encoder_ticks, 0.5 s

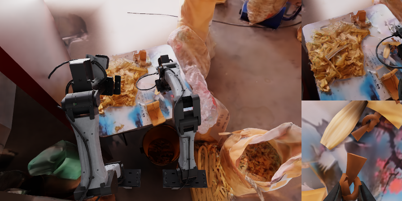R joints 12 125 107 -62 0 -4, 455 -66 85, 17 4 -98, 27 -96 1, 18. L joints 10 73 104 -71 12 10, 307 178 399, 77 -7 -63, -10 -100 -1, 98. Camera -101 0 974, 48 1 -88, 1 -100 0
2180,3465,3268,1339,2049,2005,18,2164,2876,3226,1243,2183,2165,98

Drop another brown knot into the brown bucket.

2172,3438,3284,1334,2050,2006,14,2164,2876,3226,1243,2183,2165,98
